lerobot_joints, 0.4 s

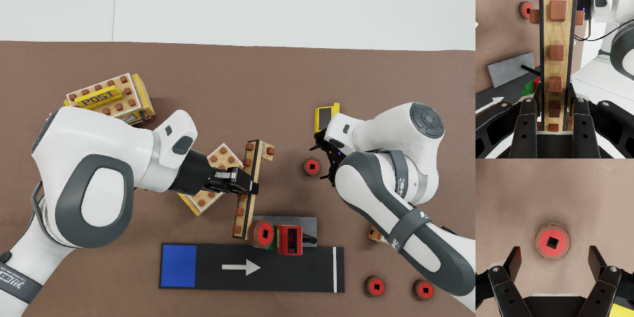R joints -10 18 23 -116 13 131 -103, 565 -226 60, -8 27 -96, 95 31 0, 78. L joints 2 5 -32 -110 -56 116 3, 483 -21 287, -18 -77 -61, 1 -62 79, 32. Camera 450 10 878, 15 -2 -99, 0 -100 2
{"right_j1.pos": -10.4, "right_j2.pos": 17.8, "right_j3.pos": 23.1, "right_j4.pos": -115.5, "right_j5.pos": 12.8, "right_j6.pos": 130.9, "right_j7.pos": -103.1, "right_grip.pos": 89, "left_j1.pos": 1.7, "left_j2.pos": 5.0, "left_j3.pos": -32.4, "left_j4.pos": -109.5, "left_j5.pos": -55.9, "left_j6.pos": 115.9, "left_j7.pos": 3.0, "left_grip.pos": 37}

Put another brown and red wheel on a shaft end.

{"right_j1.pos": -9.9, "right_j2.pos": 18.5, "right_j3.pos": 22.7, "right_j4.pos": -116.9, "right_j5.pos": 12.1, "right_j6.pos": 133.1, "right_j7.pos": -101.9, "right_grip.pos": 89, "left_j1.pos": 2.1, "left_j2.pos": 4.9, "left_j3.pos": -32.6, "left_j4.pos": -109.4, "left_j5.pos": -55.9, "left_j6.pos": 115.3, "left_j7.pos": 3.0, "left_grip.pos": 0}
